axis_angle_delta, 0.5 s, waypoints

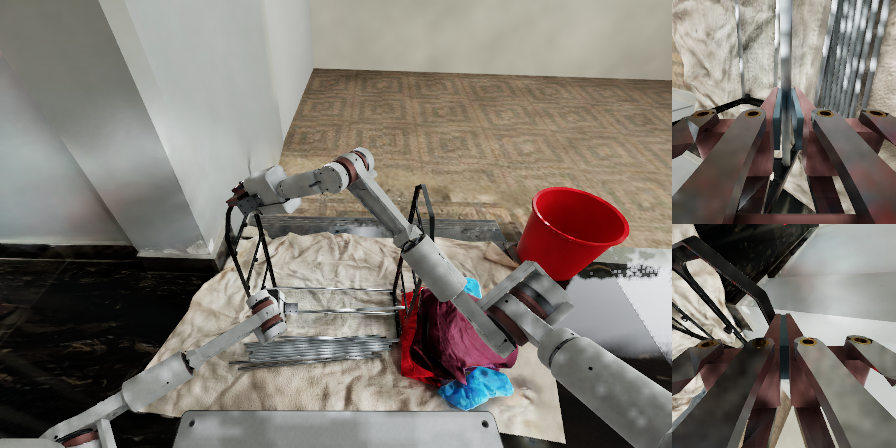R 652 232 560, 45 71 -54, 28 46 84, 0. L 592 159 177, 42 -1 -91, -91 -5 -42, 8. Base. Camera 113 1 1029, 71 0 -71, 0 -100 0

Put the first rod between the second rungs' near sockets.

right position: 0.2 0.4 0.6; rotation: -0.81 0.59 -0.03 2.0
left position: 0.1 0.2 0.0; rotation: 0.70 -0.11 -0.71 0.7; gripper: 0.0
base: 0.0 0.0 0.0
